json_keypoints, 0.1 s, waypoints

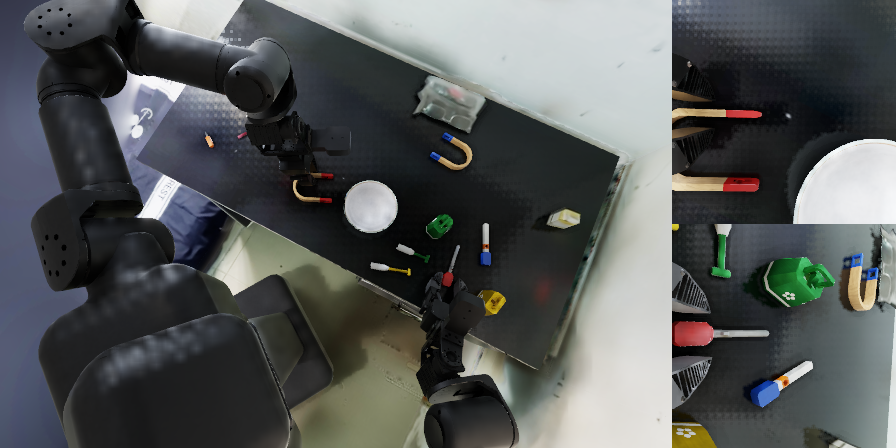R 469 -71 19, 61 45 -65, 61 -79 2, 36. L 320 308 19, 16 -10 -98, -53 -85 0, 23. Camera 228 19 808, 11 19 -98, 87 -49 0
{"right": {"points": [395.5, -125.7, 96.7, 451.5, -49.2, 18.0, 485.6, -93.3, 19.2]}, "left": {"points": [300.9, 319.6, 136.4, 308.7, 289.9, 18.5, 331.5, 326.2, 18.6]}}

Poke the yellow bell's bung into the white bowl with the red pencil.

{"right": {"points": [396.2, -127.1, 96.3, 450.7, -48.7, 18.1, 486.7, -94.4, 18.9]}, "left": {"points": [301.9, 318.6, 136.8, 307.9, 288.7, 18.6, 331.4, 326.0, 18.6]}}
